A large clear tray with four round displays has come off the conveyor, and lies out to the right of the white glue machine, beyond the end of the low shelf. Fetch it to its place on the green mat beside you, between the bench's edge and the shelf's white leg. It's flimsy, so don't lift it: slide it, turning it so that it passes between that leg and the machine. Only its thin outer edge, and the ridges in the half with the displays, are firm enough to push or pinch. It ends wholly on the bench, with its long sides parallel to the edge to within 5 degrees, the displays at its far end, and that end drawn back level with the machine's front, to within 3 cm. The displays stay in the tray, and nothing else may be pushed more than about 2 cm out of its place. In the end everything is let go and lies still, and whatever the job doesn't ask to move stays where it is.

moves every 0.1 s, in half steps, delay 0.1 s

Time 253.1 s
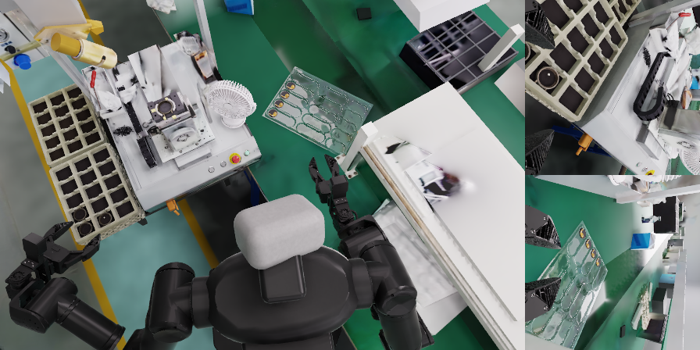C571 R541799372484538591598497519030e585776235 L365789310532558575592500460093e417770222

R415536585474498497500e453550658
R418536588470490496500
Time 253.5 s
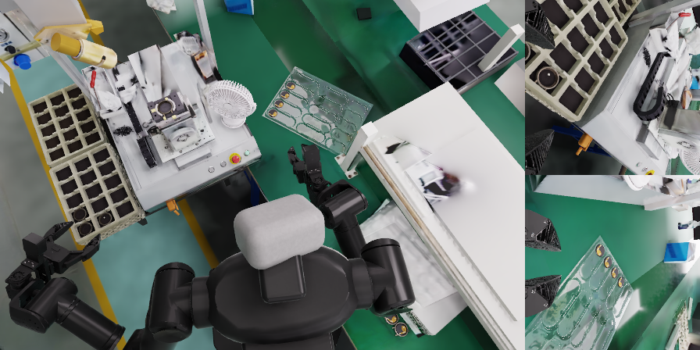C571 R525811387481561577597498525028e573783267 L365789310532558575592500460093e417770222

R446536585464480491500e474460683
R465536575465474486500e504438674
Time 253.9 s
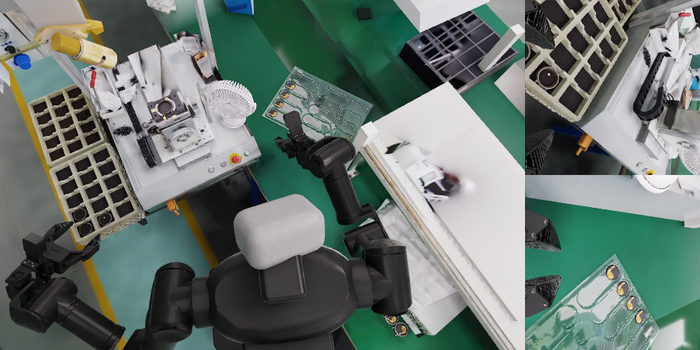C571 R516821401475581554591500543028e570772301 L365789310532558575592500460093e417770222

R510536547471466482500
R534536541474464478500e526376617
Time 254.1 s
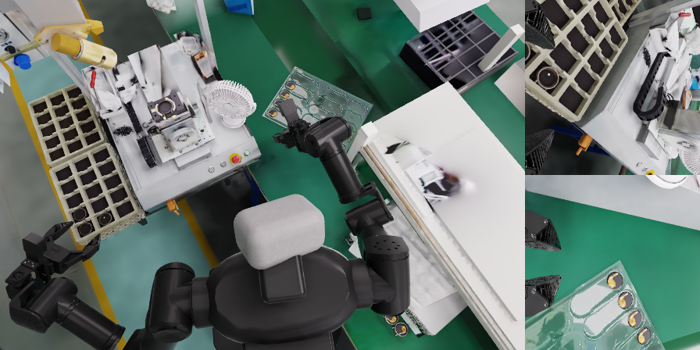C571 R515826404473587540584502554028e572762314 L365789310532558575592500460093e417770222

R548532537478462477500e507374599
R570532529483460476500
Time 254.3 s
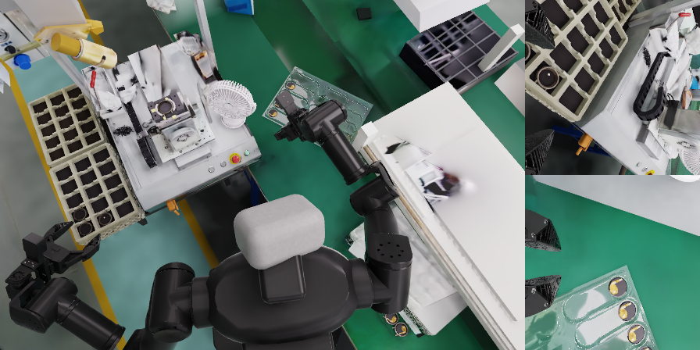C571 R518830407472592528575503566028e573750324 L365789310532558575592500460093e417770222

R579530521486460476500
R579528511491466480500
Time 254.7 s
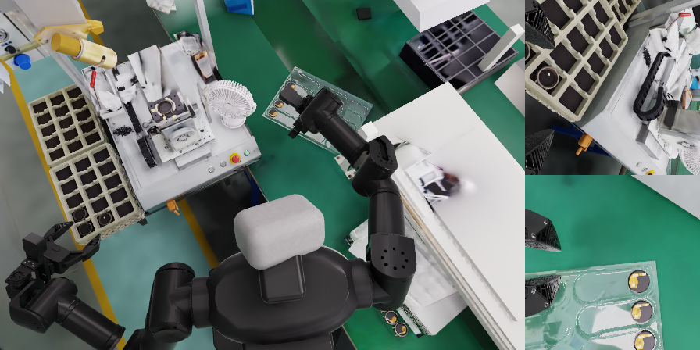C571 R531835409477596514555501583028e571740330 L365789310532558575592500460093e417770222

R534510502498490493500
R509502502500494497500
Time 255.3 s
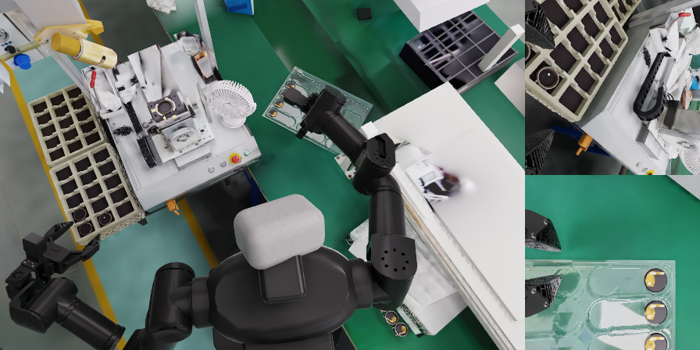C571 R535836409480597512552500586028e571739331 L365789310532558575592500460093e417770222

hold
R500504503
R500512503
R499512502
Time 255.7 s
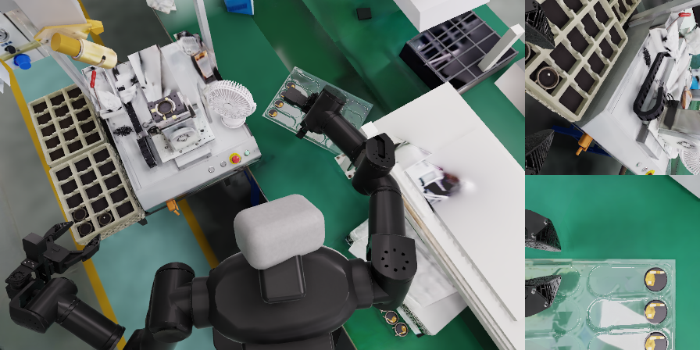C571 R535837410480597512552500586028e570739331 L365789310532558575592500460093e417770222

R498512499
R498516499
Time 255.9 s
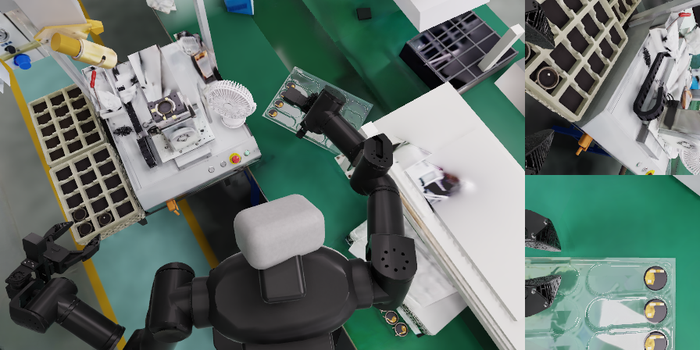C571 R535838410480597512552500586028e569739331 L365789310532558575592500460093e417770222

R500514497
R501512496
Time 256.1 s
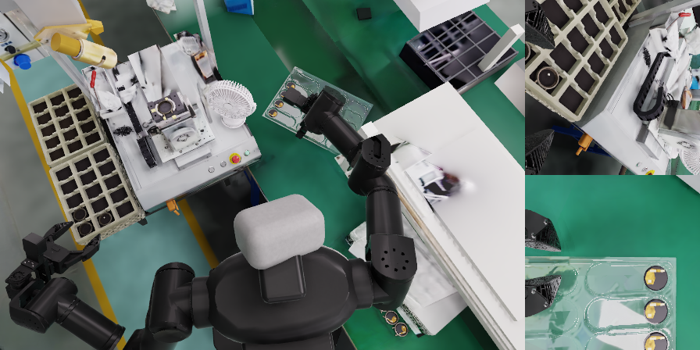C571 R535839410480597512552500586028e568739331 L365789310532558575592500460093e417770222

R500512497
R500512497
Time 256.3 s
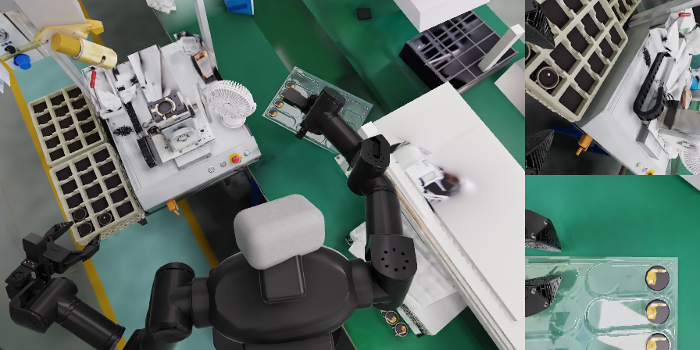C571 R535840410480597512552500586028e567739331 L365789310532558575592500460093e417770222

R500512497
R500510497
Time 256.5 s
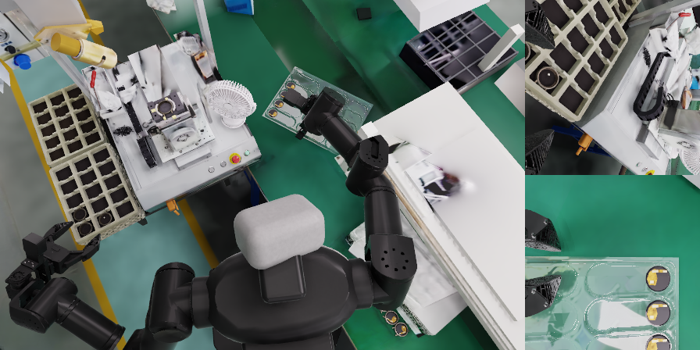C571 R535840410480597512552500586028e566740330 L365789310532558575592500460093e417770222

R498510496
R500500500
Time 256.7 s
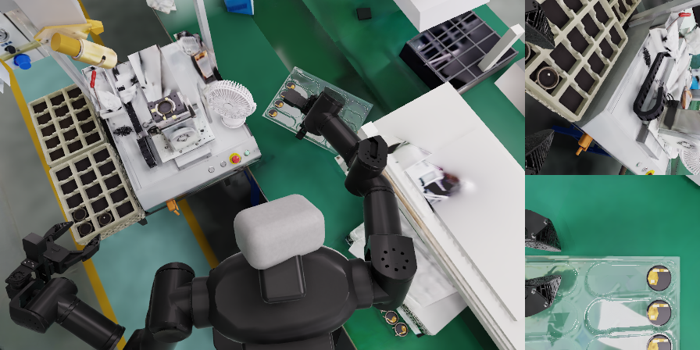C571 R535841410480597512552500586028e565740330 L365789310532558575592500460093e417770222

R500500500
hold
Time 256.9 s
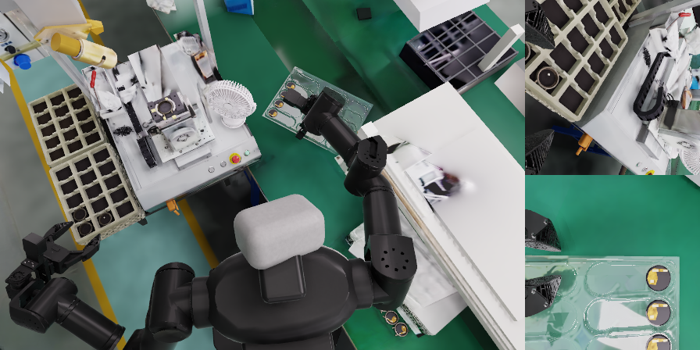C571 R535840410480597512552500586028e565740331 L365789310532558575592500460093e417770222

hold
hold
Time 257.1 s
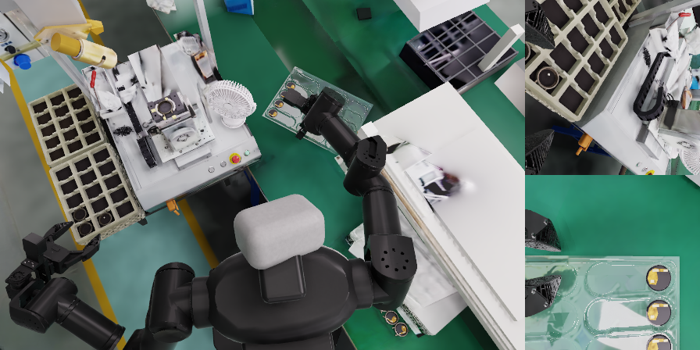C571 R535840410480597512552500586028e565739331 L365789310532558575592500460093e417770222

hold
R500500500
R500498500
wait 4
R500498500500500500472
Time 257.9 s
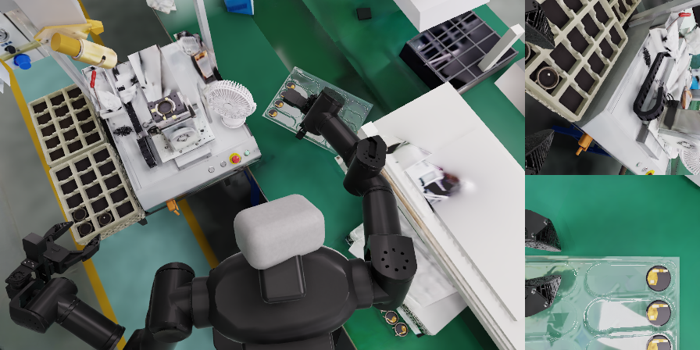C571 R535840410480597512552500586028e565739331 L365789310532558575592500460093e417770222

R500498500500500500472
R500498500502500501481
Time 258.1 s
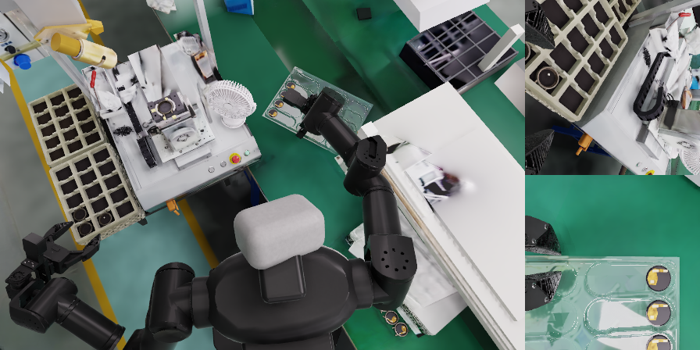C571 R535840410480597512552500586005e565739331 L365789310532558575592500460093e417770222

hold
hold
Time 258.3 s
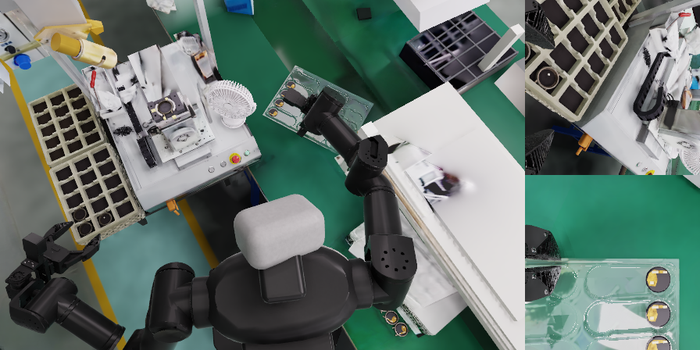C571 R535840411480597512552500586005e566739331 L365789310532558575592500460093e417770222

hold
hold
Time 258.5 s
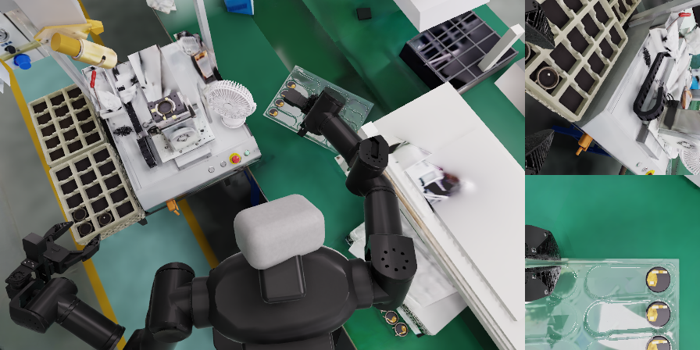C571 R535840410480597512552500586005e566740331 L365789310532558575592500460093e417770222

hold
hold
hold
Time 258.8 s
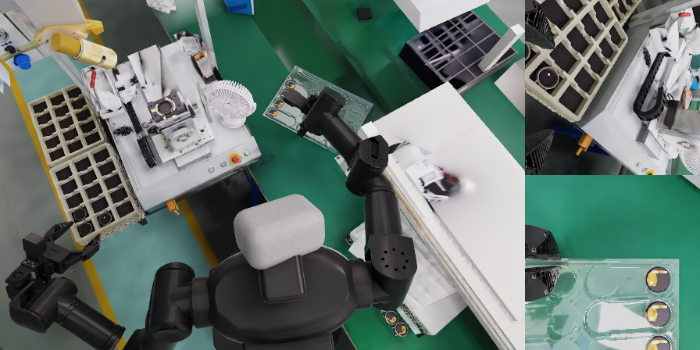C571 R535840410480597512552500586005e566740330 L365789310532558575592500460093e417770222

hold
hold
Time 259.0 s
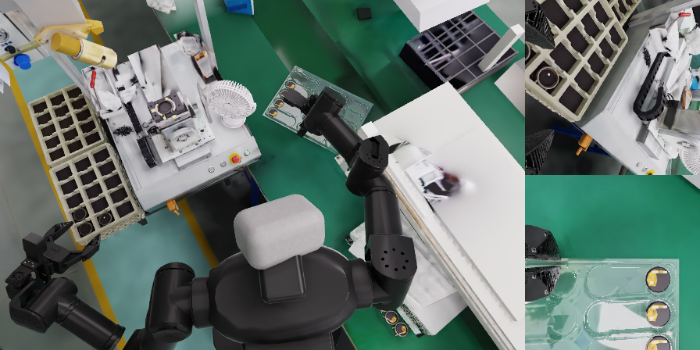C571 R535840410480597512552500586005e566740330 L365789310532558575592500460093e417770222

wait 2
R494498501500502500496
R490496502502506501496
R473494504502512507496
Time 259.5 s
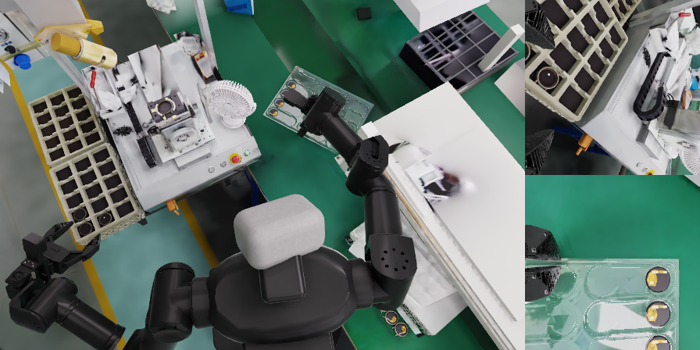C571 R535840411480597513554499584005e566740330 L365789310532558575592500460093e417770222

R462494505502518510496
R452498508504522511496
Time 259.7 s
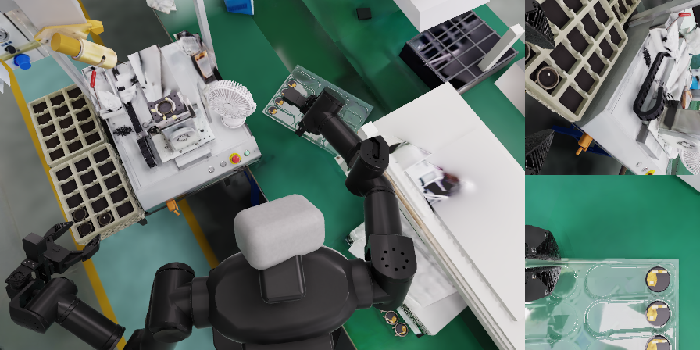C571 R532839412478596516559500580005e566740330 L365789310532558575592500460093e417770222

R444498508505524512496
R444500508505526512496
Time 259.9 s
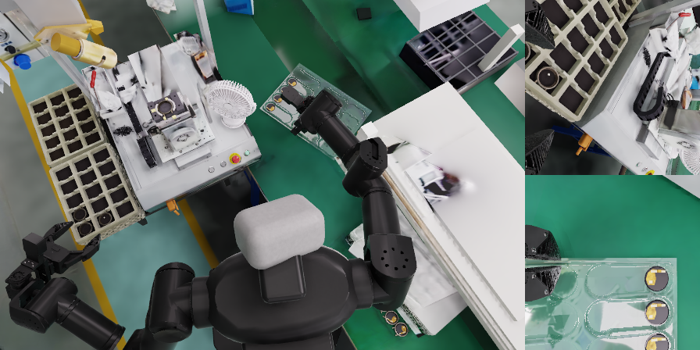C571 R527839413477595521566500575005e564741330 L365789310532558575592500460093e417770222

R446500510508526512496
R446500510508528512496
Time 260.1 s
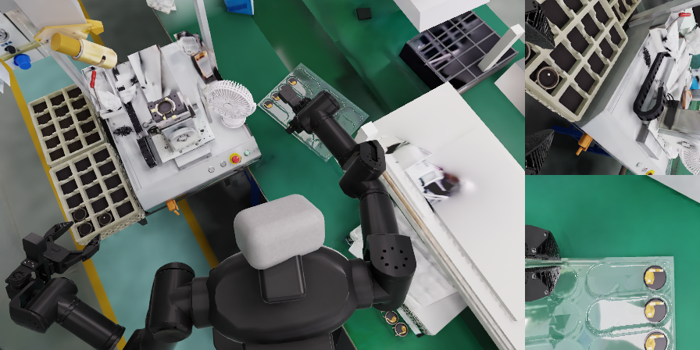C571 R522839415476593526574500568005e563742329 L365789310532558575592500460093e417770222

R448500509508526512496
R446500510510526510496
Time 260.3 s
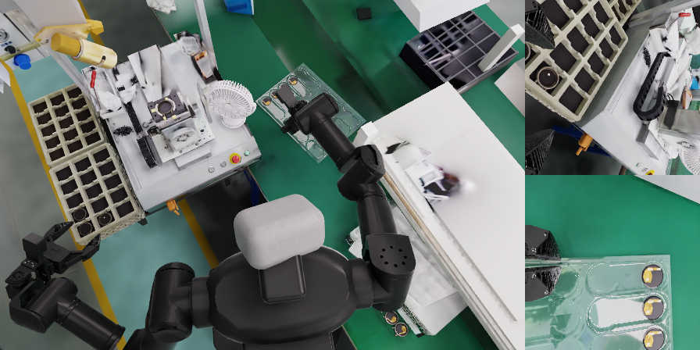C571 R518839416476592532580500560005e562745328 L365789310532558575592500460093e417770222

R450500511510526510496
R450500511510526510496
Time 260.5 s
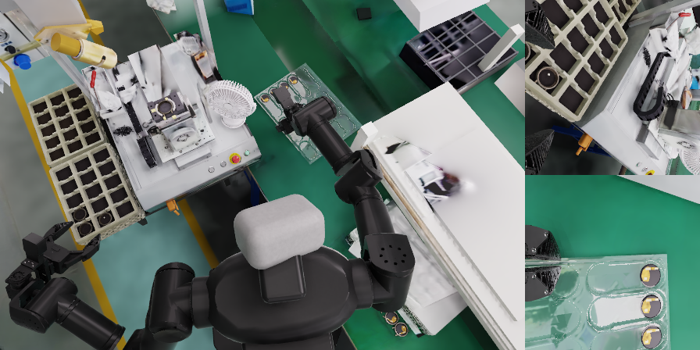C571 R513839418477589538586500552005e560747326 L365789310532558575592500460093e417770222

R453500513511526509496
R453502510511524509496
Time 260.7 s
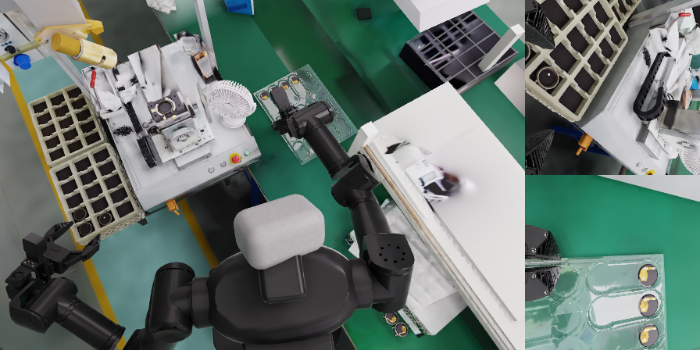C571 R510839420479587545590500543005e558750324 L365789310532558575592500460093e417770222

R457504511511524509496e479514488
R464504509508522506496e482506493
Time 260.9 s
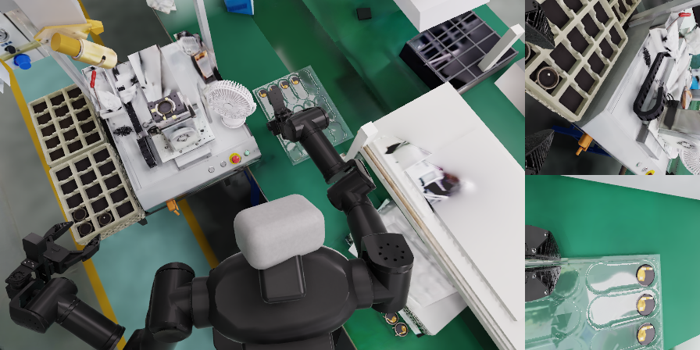C571 R505838422480584550594502534005e556752323 L365789310532558575592500460093e417770222

R476506507507516501496
R482502506506510502496
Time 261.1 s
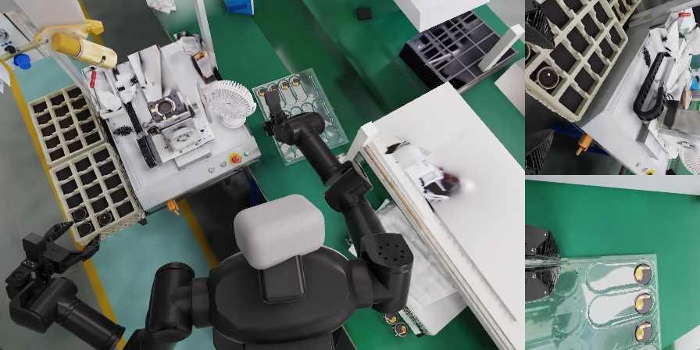C571 R503839423484583554596501528005e554752322 L365789310532558575592500460093e417770222

R487504503503506503496
R497506500
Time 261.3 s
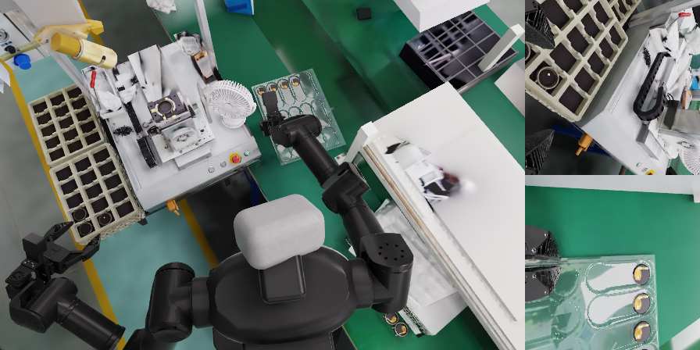C571 R502839423484582555597502525005e553753322 L365789310532558575592500460093e417770222

hold
R499496502
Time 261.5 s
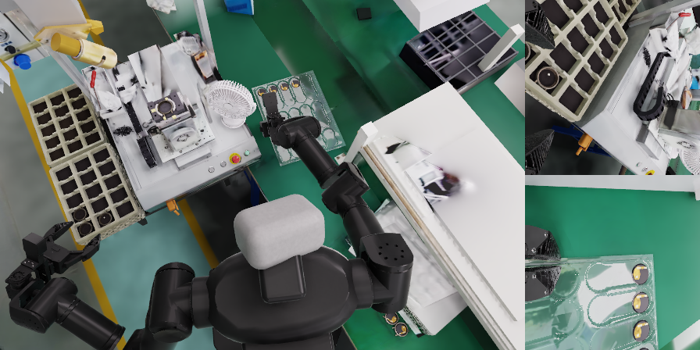C571 R502840423484582555597502525005e553753322 L365789310532558575592500460093e417770222

R497496503
hold
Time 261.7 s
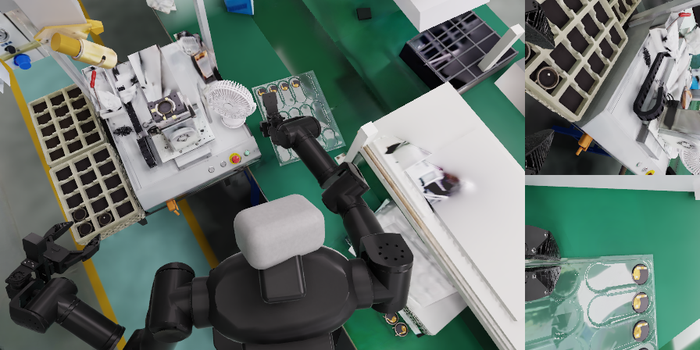C571 R502840423484582555597502525005e553752322 L365789310532558575592500460093e417770222

hold
hold
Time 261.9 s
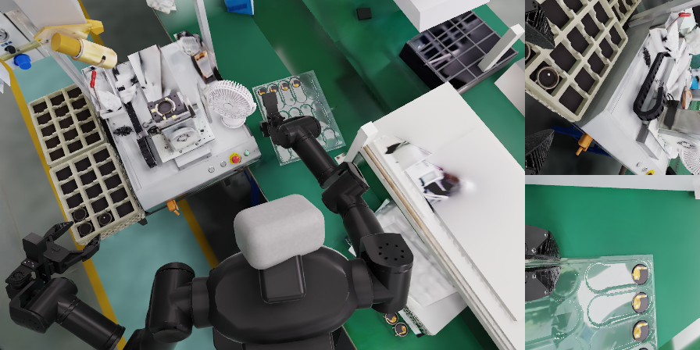C571 R502840423485582555597501525005e553752322 L365789310532558575592500460093e417770222

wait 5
R503500500500500500540
R503498500500500500540
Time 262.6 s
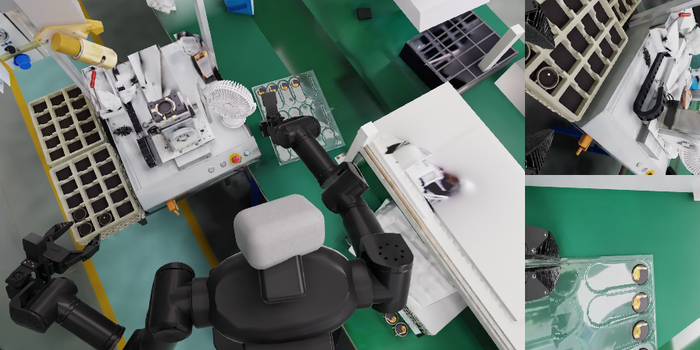C571 R501839423484582556597502525011e553752322 L365789310532558575592500460093e417770222

R510490503500500500540
R517486504498500499540
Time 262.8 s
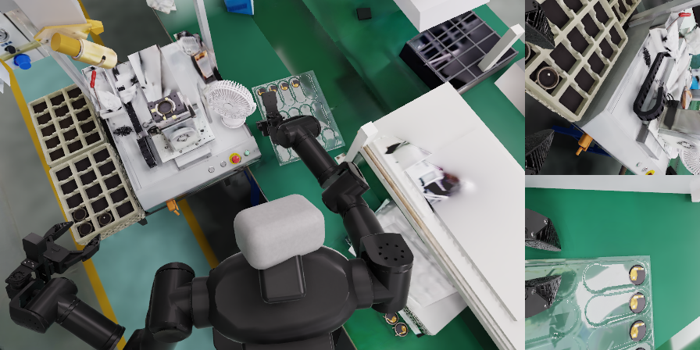C571 R501838423484582556597502526041e554752322 L365789310532558575592500460093e417770222

R531482510500500500528
R538478513501500498517
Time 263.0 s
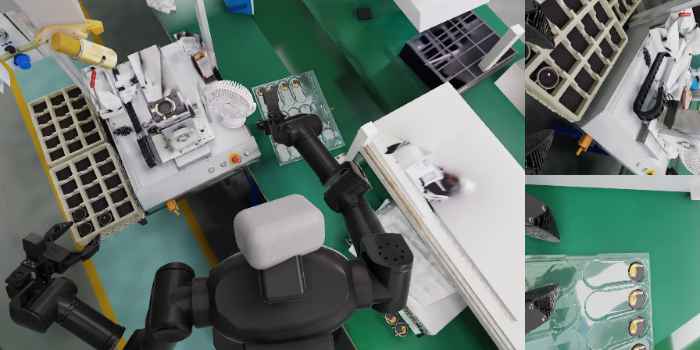C571 R504836424484582555597502526064e556752322 L365789310532558575592500460093e417770222

R562484522501500498506e550490512
R577490527e553484515
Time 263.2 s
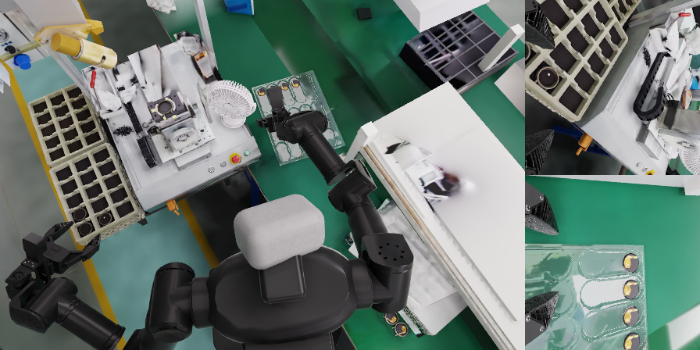C571 R508834425483582555597503526069e560751323 L365789310532558575592500460093e417770222

R595498536504500495500
R586508531
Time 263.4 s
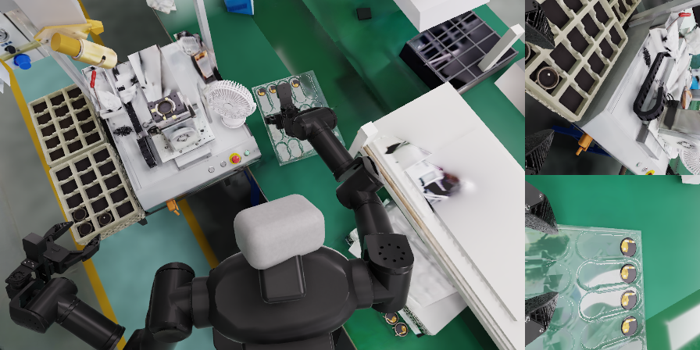C571 R517833430484581557597501526069e564750325 L365789310532558575592500460093e417770222

R570520521500498497500
R562522519
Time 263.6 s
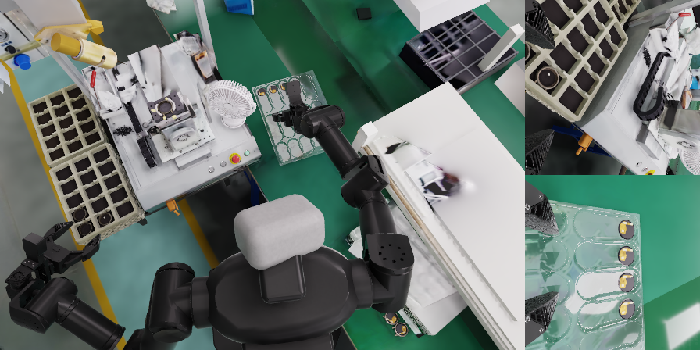C571 R525835432484581556596501527069e566749326 L365789310532558575592500460093e417770222

R540518512
R526514506
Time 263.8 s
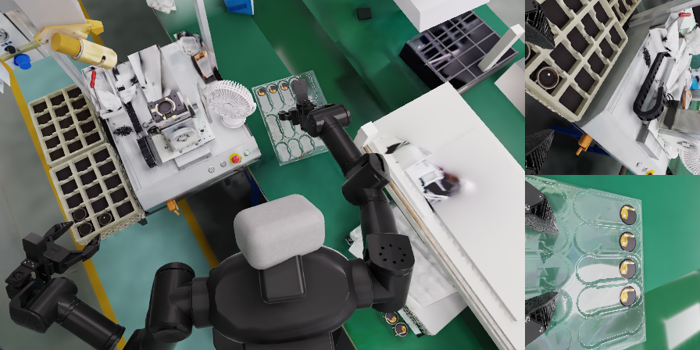C571 R529837434484581556596500527069e566748326 L365789310532558575592500460093e417770222

R509506502
R504502501
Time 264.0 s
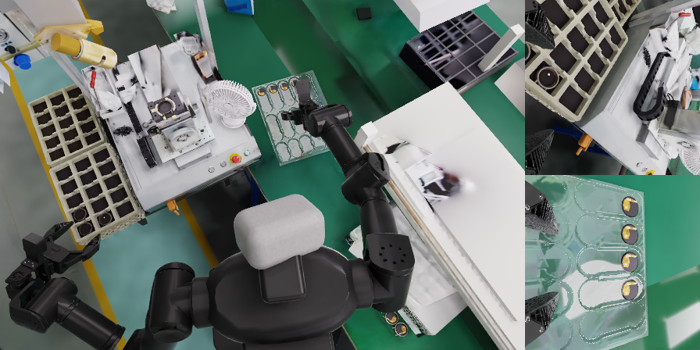C571 R530838434484581556596500527069e566747326 L365789310532558575592500460093e417770222

hold
hold
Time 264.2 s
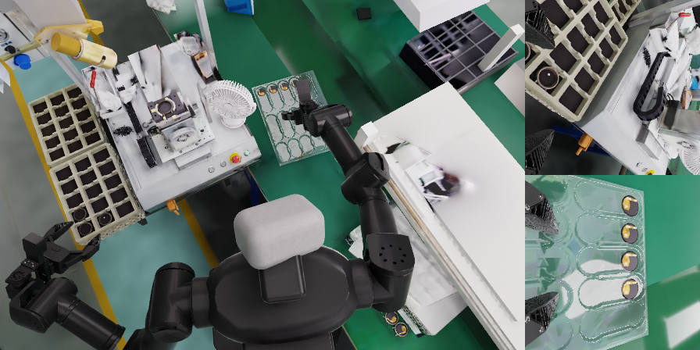C571 R530838434484581556596500527069e566747327 L365789310532558575592500460093e417770222

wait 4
Re515486507
Re519468518
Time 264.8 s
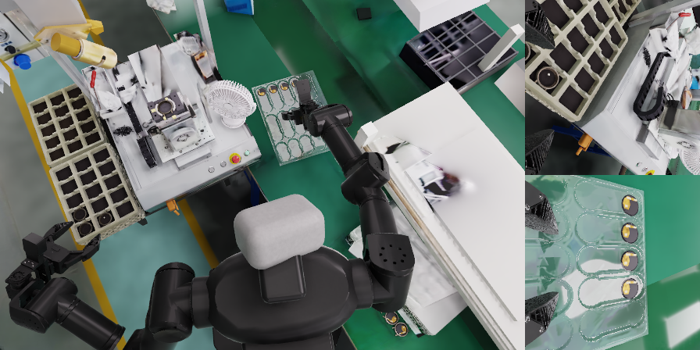C571 R528838434482581556596503526069e566746327 L365789310532558575592500460093e417770222

R519502502504498493500e516458521
R526500506505500491500e513460519
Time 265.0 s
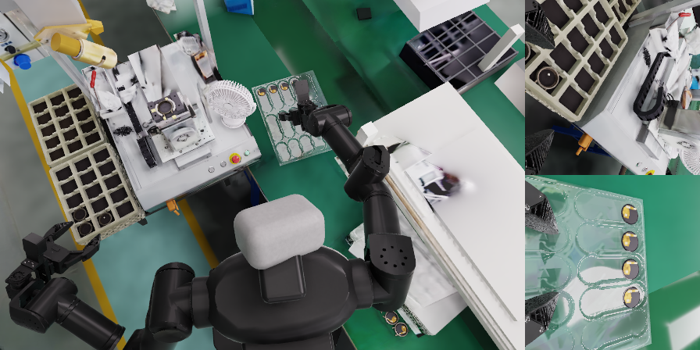C571 R526839431481582554596504528069e567743329 L365789310532558575592500460093e417770222

R532488521506502492500
R541484526506504492500
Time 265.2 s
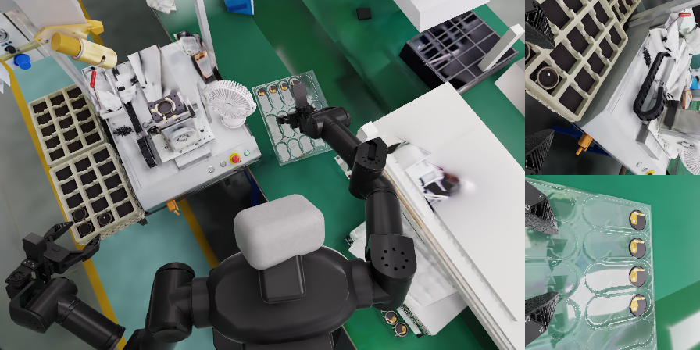C571 R526840431482582554595502530069e568742329 L365789310532558575592500460093e417770222

R531484525505506497500
R525484523507506498500
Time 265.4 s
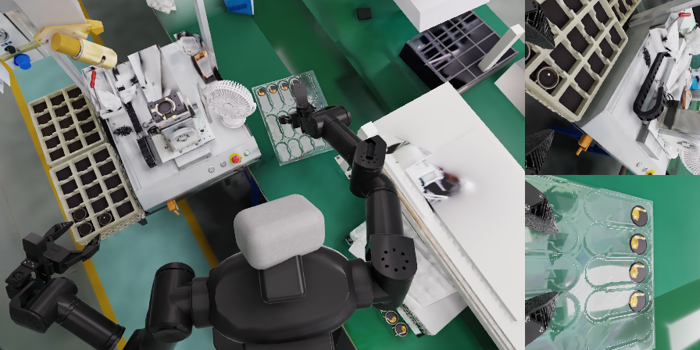C571 R527840431483582554595501530069e568741330 L365789310532558575592500460093e417770222

R525482523507506498500
R525484523506506499500
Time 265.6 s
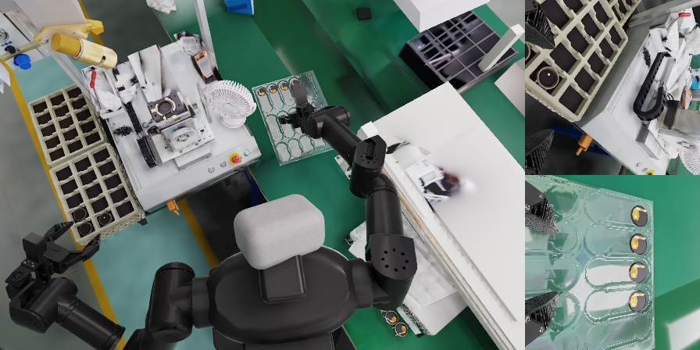C571 R527840431483582555595500530069e568741330 L365789310532558575592500460093e417770222

R525484523506506499500
R519488518504506498500
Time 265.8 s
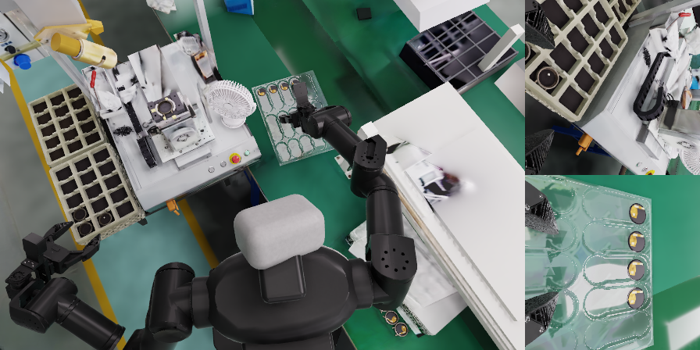C571 R529839433484581556596500528069e568741330 L365789310532558575592500460093e417770222

R511492509
R503496505
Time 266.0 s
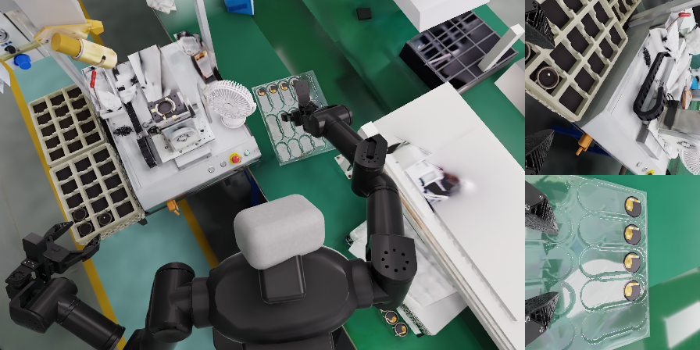C571 R530838433485581556596499527069e568740330 L365789310532558575592500460093e417770222

R502496504
hold
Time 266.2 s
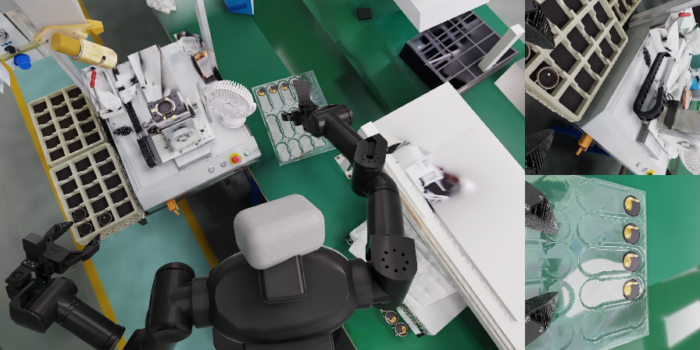C571 R530838434485581557596499527069e568740330 L365789310532558575592500460093e417770222

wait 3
R501506498
R500512497
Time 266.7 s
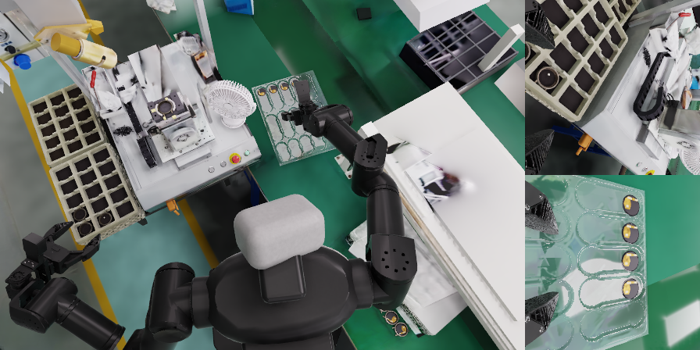C571 R530838434485581557596499527069e568740330 L365789310532558575592500460093e417770222

R501514496
R499516494499498502500
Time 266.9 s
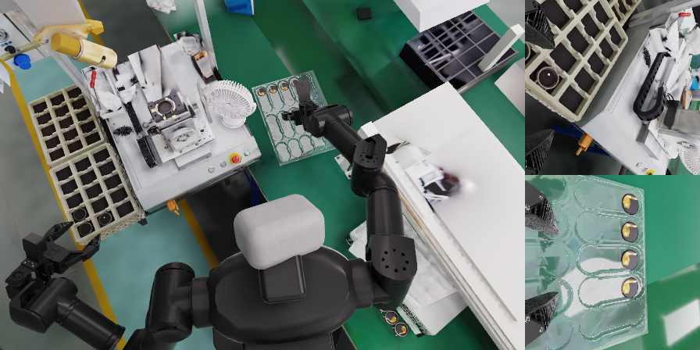C571 R530839434485581557596499526069e568741330 L365789310532558575592500460093e417770222

R501516496
R502514494
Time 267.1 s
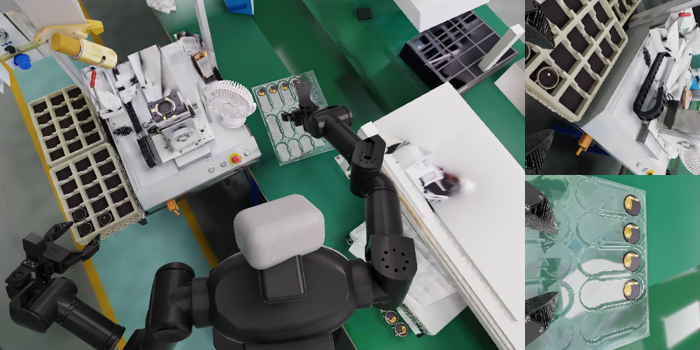C571 R530840434484581557596500527069e567741330 L365789310532558575592500460093e417770222

R499512494
R500512497
